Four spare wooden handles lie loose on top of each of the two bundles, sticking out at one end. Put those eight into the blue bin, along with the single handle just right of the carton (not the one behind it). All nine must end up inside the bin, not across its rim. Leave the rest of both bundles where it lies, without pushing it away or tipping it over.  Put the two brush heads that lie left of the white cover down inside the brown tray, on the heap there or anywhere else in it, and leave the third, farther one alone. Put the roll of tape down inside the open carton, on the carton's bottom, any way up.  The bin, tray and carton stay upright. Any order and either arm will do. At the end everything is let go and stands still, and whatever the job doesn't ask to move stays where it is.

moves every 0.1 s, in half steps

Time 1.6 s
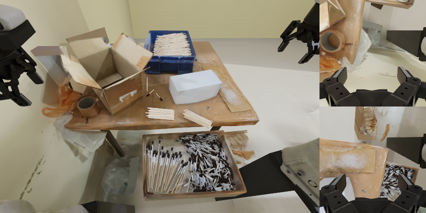C551 R622565366500600497522497403085e649477253 L410564316500600496524496403085e437477204

R480510498500504500461 L499520508500506500461
R462520494499510498461 L498540517503512500461
R436534490500516497461 L497566525503520500462
R415546486499520498476 L497592528502524499477
R406558485498522497492 L496608531500528500492
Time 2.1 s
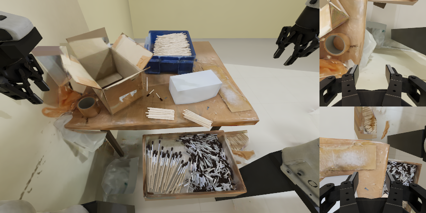C551 R614567365501600497515497401045e648477254 L409570320499600500516501401046e436475207

R407562482498522497500 L495614532500530500500
R408562484498524497500 L491614530500532500500
R409562485496524498500 L490612529501532502500
R409560485497524500500 L487612526501534502500
R409560482497524500500 L487612523504534502500
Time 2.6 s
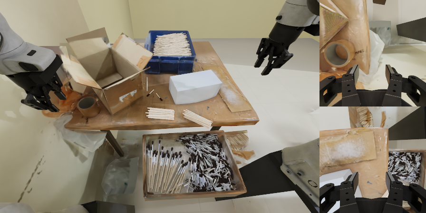C551 R598576362503600497501497400046e644474261 L408588326499600505497505400046e432471220

R409560482497524500500 L485612517504538502500
R408558481497524500500 L484612512507538502500
R408558481497526500500 L481612508508542504500
R405556481497526500500 L478612505511544504500
R403554480498526501500 L477594510511548507500
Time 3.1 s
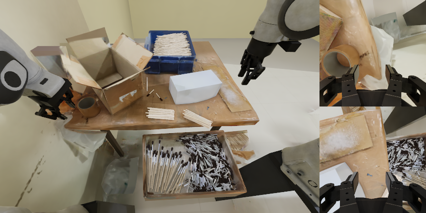C551 R583585358505600498486499401046e639471268 L404605329499599513472512405046e426469235

R403554480498524501500 L478574517512550508500
R401554479498524501500 L482530535512546511500
R402554476497524502500 L486492547510542513500
R400552474498526504500 L489464560507536515500
R399550473498526504500 L486450572506534518500
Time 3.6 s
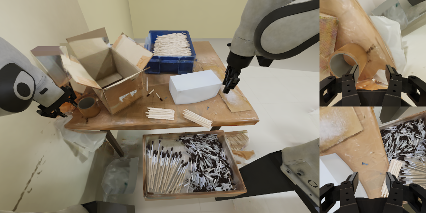C551 R567593354504600499471501404046e633470278 L401607337495597522447516417046e424469244

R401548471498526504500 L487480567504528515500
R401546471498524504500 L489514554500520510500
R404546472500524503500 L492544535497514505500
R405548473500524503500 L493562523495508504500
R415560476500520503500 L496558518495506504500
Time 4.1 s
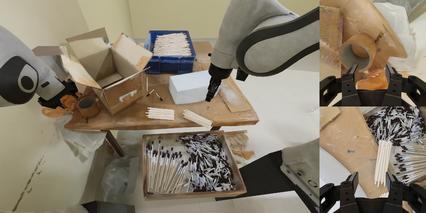C551 R550600348502600501457502410046e627470288 L399606344493597525438515423046e424470248

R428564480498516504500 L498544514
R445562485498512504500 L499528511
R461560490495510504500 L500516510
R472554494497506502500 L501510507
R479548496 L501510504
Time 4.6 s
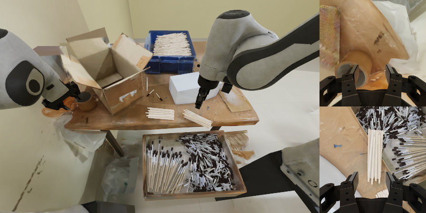C551 R543609346501600501451501413046e622472300 L399610345492597524437514423046e423471254

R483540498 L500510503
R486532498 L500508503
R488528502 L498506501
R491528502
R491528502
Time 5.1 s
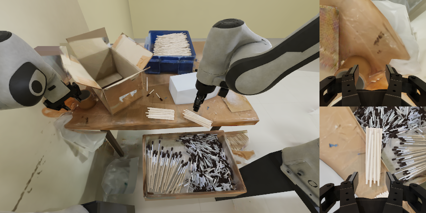C551 R542613345500600501451501413046e620474306 L399611346492597524437513424046e423471256

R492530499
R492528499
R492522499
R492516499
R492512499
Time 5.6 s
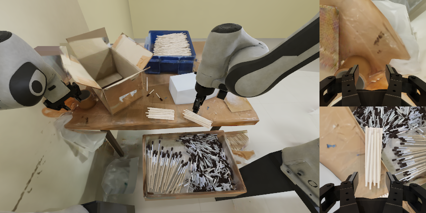C551 R542616345500600500450501413046e619474308 L399611346492597524437513424046e423471256

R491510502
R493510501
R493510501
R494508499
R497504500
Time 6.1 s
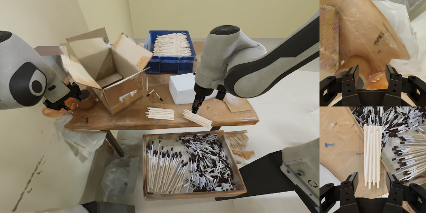C551 R541617345500600500450500413046e618475310 L399611346492597524437513424046e423471256

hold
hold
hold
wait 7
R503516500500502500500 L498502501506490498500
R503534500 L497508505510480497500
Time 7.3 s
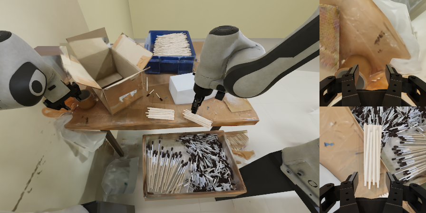C551 R541617346500600501450501413046e618476311 L399611347492596525438515423046e423471256

R502552499 L494516505515466493500
R501566494 L492528503518458491500
R498568491 L487538503520454489500
R498564491494504499500 L484546505520450487500
R496552495 L483552508522448485500
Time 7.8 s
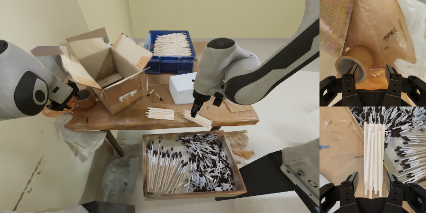C551 R542626346501600501449501414046e614479317 L397611349489593536458529414046e422472259

R493538498 L485554510522448483500
R490528500e473514508 L489554512522450483500
R490520500e476510501 L490552513519454482500
R490516500 L493550526516462485500
R490512497 L494546538512470486500
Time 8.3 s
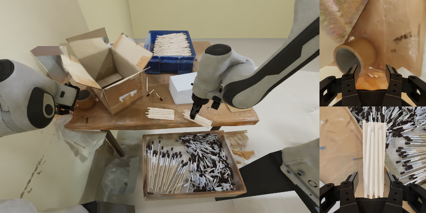C551 R542630346501600502449502414046e611481318 L395616352487588546484544412046e419476269

R493510498 L495538535505480491500
R494510499 L492536542504484492500
R494510499 L491536540503488495500
R493510498e486504496 L491536537502488496500
R496508498e485504491 L492540529500490497500
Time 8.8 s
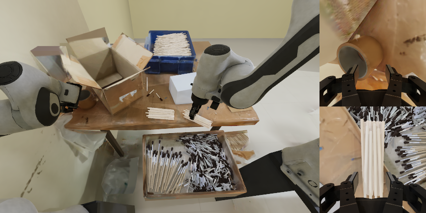C551 R541631346501600500448500415046e610481318 L395619357486587548489547412046e418479275

R496504498 L494544525500492497500
L497544522500494497500
L498542520500494497500
L498542517499494496500
R502498503 L496542518499494496500
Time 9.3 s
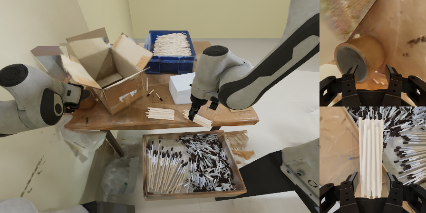C551 R541631345501600500448500414046e609481318 L394622359486587548490547412046e417482279

R504498502 L498538517500494497500
L497534515500494497500
L499530511500494497500
L497528510500494497500
L499524508500494497500
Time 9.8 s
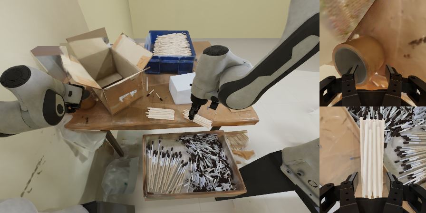C551 R541631346501600500448500414046e609481318 L394624360486587548490547412046e416483281

L499524508500494497500
L499522508500494497500
L498518507
L498510504
L497502502
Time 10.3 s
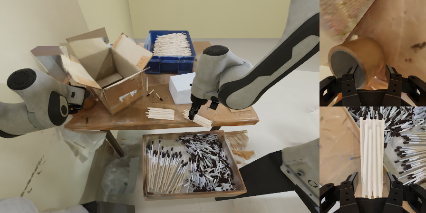C551 R541631346501600500448500414046e609481318 L394627361486587547493547412046e415486284

L497496500
L499492498
L500492497
L503494498
L503494498
L502494496
L502494496
L502494496
L502494496
L502494496
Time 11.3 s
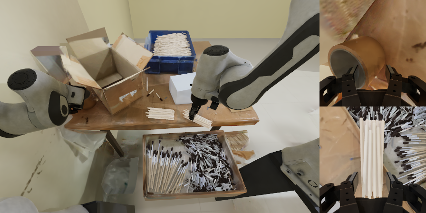C551 R541631345501600500448500414046e609481317 L393627361486587548493547412046e415486285

L502494496
L502496496
L502498493
L502500493
L502500493
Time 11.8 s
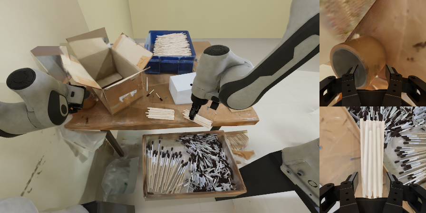C551 R541631345501600500448500414046e609481317 L393626361486587548493548412046e415485284

L501500494
hold
hold
hold
hold
hold
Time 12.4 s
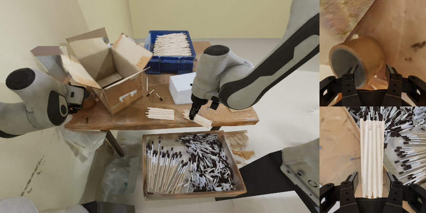C551 R541631345501600500448500414046e609481317 L394626361486587548493547412046e415485284

R497502500500500500476 L500502500500500500460
R497502500500500500476 L500502500500500500460
R498502501500500500476 L500502500500500500460
R498502501500500500491 L500502500500500500470
L500502500500500500485
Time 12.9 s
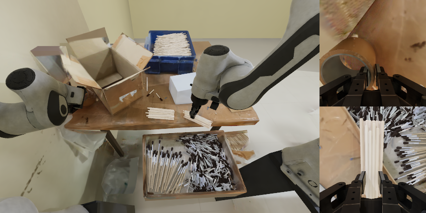C551 R541631345501600500449500414022e609481317 L394626360486587547493547412011e415485284

L500500503500500500489
L500500503500500500489
L500500503500500500489
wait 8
R500480503501498502500 L510496484
R499458506 L522490467
R497432515504490502500 L532480444496500501490
R499408524507482502500 L539468423
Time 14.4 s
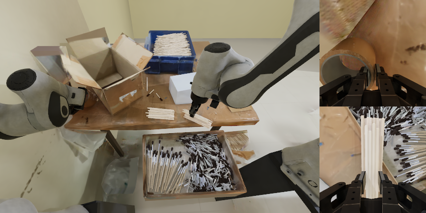C551 R539628347499600501450500413022e610480315 L396626358487588546494546411011e417484282

R503394536508476501500 L539452411492500499490
R509388544510472500500 L530442402489500499490
R511394550512470498500 L517430402486500498490
R511402555512468498500 L509422406485500497490
R507416561512470498500 L505416409483502495490
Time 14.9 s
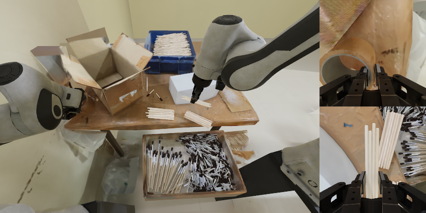C551 R538611356495600508467506406022e618474307 L401618344488592538496538407011e423475265

R505428567510472497500 L502414412485502494490
R501440576508474497500 L495412417485502494490
R499450582508474497500 L489412419483502495490
R500458590506476495500 L485410423483502498490
R498464594506478495500 L484410428483502498490
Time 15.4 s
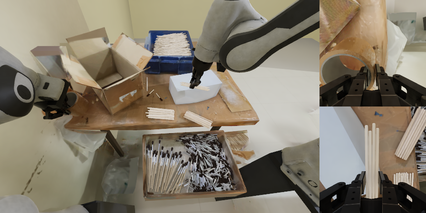C551 R537600370492599514482512402022e620474306 L402603331495597525499525403011e431469235

R495474596506480495500 L485408436486502501490
R490482600505480496500 L484408441485502504490
R488490601503480495500 L483406450487502506490
R488492604503480495500 L483404460486502508490
R486494605503482495500 L483400472489500512490
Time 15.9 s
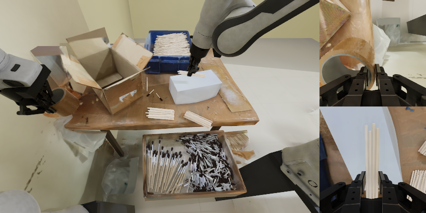C551 R534596387489598517493516402022e619476313 L402587322498599516498516401011e440474212

R485494606503482495500 L484400480488498514490
R485496606503482495500 L484400487490496516490
R485496606503482495500 L484400492490494516490
R485496606505482493500 L486400498491494517490
R485496606506482495500 L487402503491494517490
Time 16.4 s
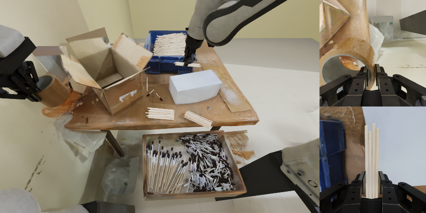C551 R531594405488597520503520402022e616481323 L404569320494599510498510401011e445478203

R485496606506482495500 L492404512491492520490
R486496605505482496500 L496406518491492520490
R488496607503482495500 L506414531491490517490
R486496608505480493500 L514420540490488516490
R485498609506480495500 L519436553488488514490
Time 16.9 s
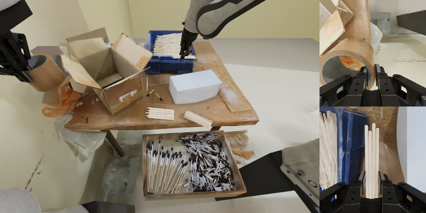C551 R528594423486596523514525404022e614488333 L409552322487599506501506400011e448479203

R483498610506480495500 L525450567487488513490
R482502609506480495500 L529470582487486510490
R483504610506480495500 L531484590488486507490
R483506610508478494500 L533498596487486506490
R484508612508476494500e475578558 L533506599487486503490
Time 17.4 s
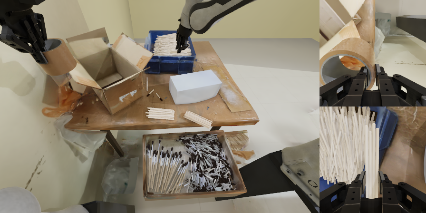C551 R525595441484595526527529408022e611498343 L420546333483599501508502400011e447475213

R483512610509476493500 L531514600487486503490
R483516610509476493500 L531518600490488503490
R478528601508478494500 L528526600490488503490
R477536597508478494500 L527532601491490502490
R481548582508484494500 L524540601491490502490
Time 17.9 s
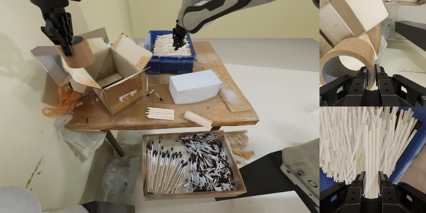C551 R522600458482594529541534415022e607512351 L430549347484599496514498401011e442471230

R488554568506488495500 L520548602491492502490
R493552546503492495500 L514558601494492502490
R496542531502496496500 L511566601496494501490
R500520523 L506574600
R504500518 L503578597
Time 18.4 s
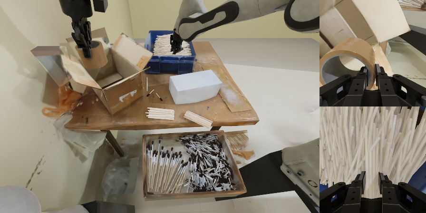C551 R520611463482594529544534417022e604523356 L435558359483598492517495402011e435470247

R505488516 L499584592497498500490
R507484515 L500586590
R507486512 L499590585
R507488512 L501594581
R507492509 L503598574
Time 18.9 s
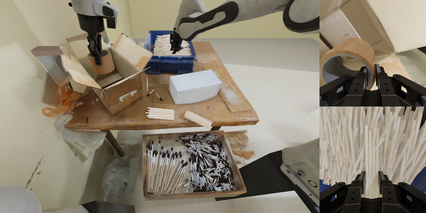C551 R520609465482594530545535418022e603524356 L436573369484598490518493402011e429473263

R507496505 L503602569
R504500502 L504604563
L500606558
L499608554
L497608551
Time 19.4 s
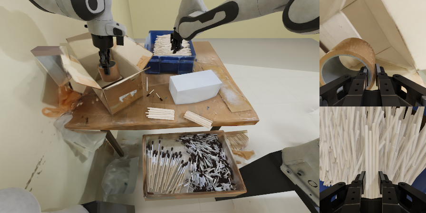C551 R521609465483594530545534418022e603524356 L438589375484598489518492402011e424478275

L495610545
L495612542
L496610537
L496602534
L496584531
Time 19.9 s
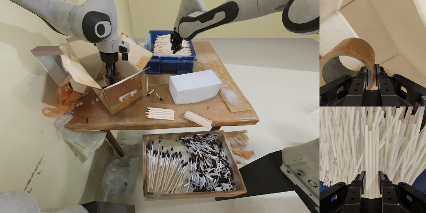C551 R521609465483594530545534418022e603525356 L438606378484598489518492402011e421484284

L495572529
L494560528
L494554528
L493548526
L493542526
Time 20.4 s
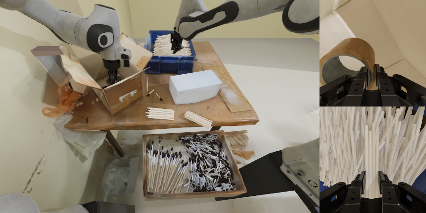C551 R521609465483594530545534417022e603525356 L438614378484598488518491402011e421488288

L494540525
L494540525
L494542525
L494544525
L494540525
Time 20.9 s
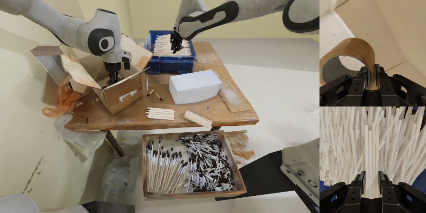C551 R521609465483594530545534417022e603525356 L438617378484598488518491402011e420489290

L494534525
L494528525
L494524525
L495520519
L499516511
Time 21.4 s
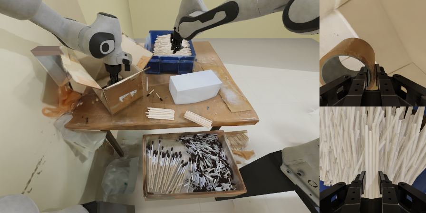C551 R521609465483594530545534417022e604525356 L437620381484598490518493402011e420491292

L499508506
hold
L500496500
L499494498
L500494497
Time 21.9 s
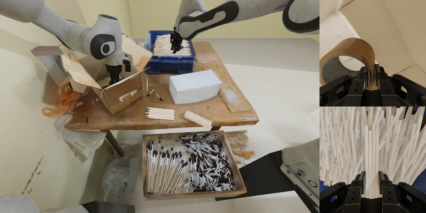C551 R521609465483594530545534417022e604525356 L437622382484598490518493402011e419492293

L499494496
L499496496
L499496496
L498496497
L498496497
L499496496
R500498500502500499536 L499496496500500500535
R500498500502500499536 L499496496499500498535
R500498500500500500536 L499496496499500498535
R500498500500500500524 L498496494499500498524
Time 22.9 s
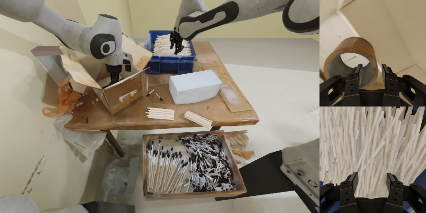C551 R521609465483594530545534418052e604525356 L437621382484598491518494402040e420492293

R500498500500500500511 L498498494497500500512
L499500493
L499502493
L501502494
hold
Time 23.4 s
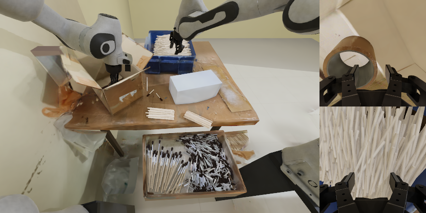C551 R521609465483594530545534418058e604524356 L437621381483598490518493402046e420492293

hold
hold
hold
R499478496 L506480501
R498458491 L508458504
R496444470497504500500 L507432505
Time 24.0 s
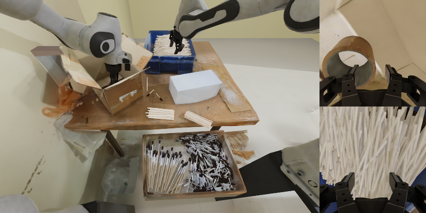C551 R521606465483594531545535418058e604523355 L437619381484598489519492402046e420491292

R498436446493508501500 L508410507
R496446421489514499500 L502398503502502499500
R497458403487518500500 L497394500
R500472393484520500500 L484398492502502496500
R500482388484520500500 L474406487501502494500
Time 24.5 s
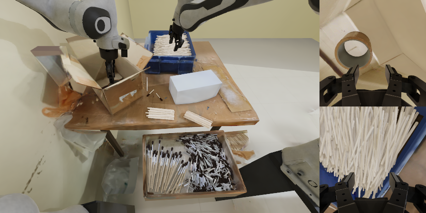C551 R518596453484595527541531414058e605511350 L437601381485598489518492402046e422484284

R500490388484520500500 L466414476502502493500
R501494389486520501500 L460420468502502493500
R500496390487522500500 L459424458501502494500
R501498392488522502500 L461424451501502494500
R500500393488522502500 L468424446
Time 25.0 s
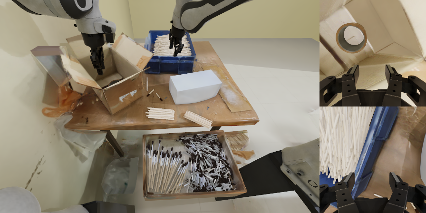C551 R517596434488597521533524409058e606500342 L430586376490599489517491402046e423477272

R498502394490522503500 L472422443
R495504397491522505500 L479422438502500499500
R494504400492522503500 L483424437
R493504401494522505500 L485426433504500499500
R491504402494522505500 L485428430
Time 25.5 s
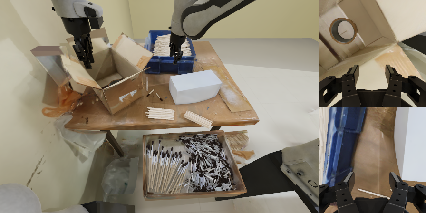C551 R516597415492598517525518405058e607492334 L427571366493599490517491402046e429472258

R490504403492520506500 L483434424
R490504403492520506500 L478438421504500502500
R485504404492522506500 L474448416506498501500
R484502406494522505500 L472454413507498499500
R479502407492522503500 L468466408507498499500
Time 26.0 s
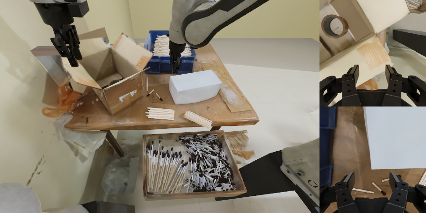C551 R515599396494599513516514402058e607487328 L424561352494599492517493402046e436470241

R477500406492522503500 L465474405507500499500
R475498407492522503500 L466486402507500499500
R475498407492522503500 L467496401507500499500
R474496409491522502500 L467504401507500499500
R471494408490522500500 L470510401506500498500
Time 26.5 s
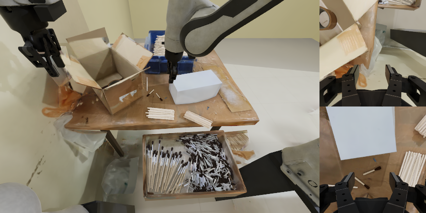C551 R510600379495599509508510401058e606485322 L417559335496600494517495402046e443472224

R469494410490522500500 L474514403506500498500
R466494409489522499500 L475518405507500499500
R465500411489522499500 L477520406507500499500
R463504412489522499500 L478522408507500499500
R465520418490522497500 L479522409507500499500
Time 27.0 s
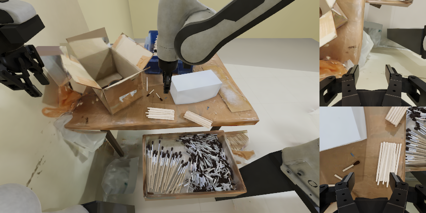C551 R505600361498600504499504400058e604484318 L412563318498600495518496402046e449477209

R465532423490520497500 L479524409507500499500
R470548442492518499500 L480524414507500499500
R473556463493514501500e462524504 L481522421507502499500
R477556480494512502500e465526507 L483516434506502501500
R478548497495512504500 L485512446505502503500
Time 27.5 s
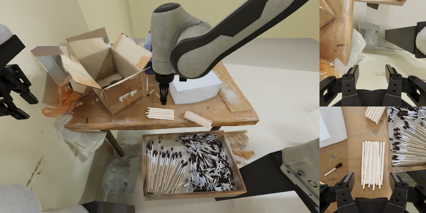C551 R503607351501600501494501400058e600486317 L409568304501600498518498402046e453484196

R478540505497510505500 L484508454504500505500
R478532507498510507500 L482506461504500505500
R478526507498510507500 L481504466
R477522506499510506500 L479502473502502506500
R478516505499508506500 L477502475501502507500
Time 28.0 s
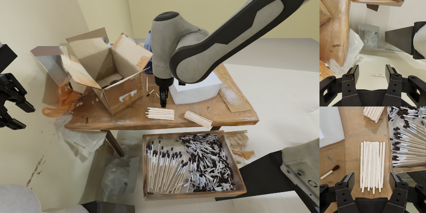C551 R503611351501600501494501400058e598487318 L409570299503600500518499402046e455489190

R478514505499508506500 L477502475501500507500
R477512506499508506500 L476502473501500507500
R478510507499508506500 L475500471501500507500
R478510507499508506500 L476498476499500508500
R481510505498508504500 L477496480499500508500
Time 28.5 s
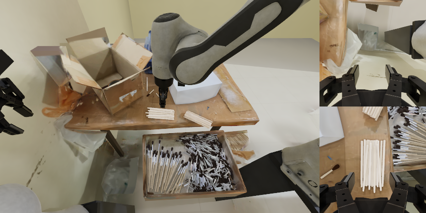C551 R502612351500600501492501400058e598488318 L408571296504600500518499402046e455491188

R484508502500506503500 L479496486499500508500
R487504503 L477494487499500508500
R490500503 L478494489499500508500
R494496502 L478494489499500508500
R498496501 L483494491499500506500
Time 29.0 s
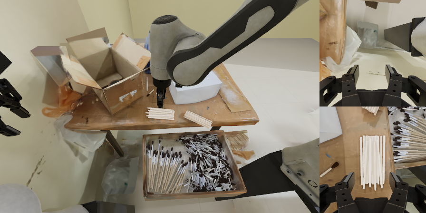C551 R499613352498600501490501401058e596489318 L406570295501600500517499402046e456492187

L488496494
R504500499 L495498497
R504500499
R504500499
R504500499
R504500499
R504500499
R504500499
R504520499
R504538499
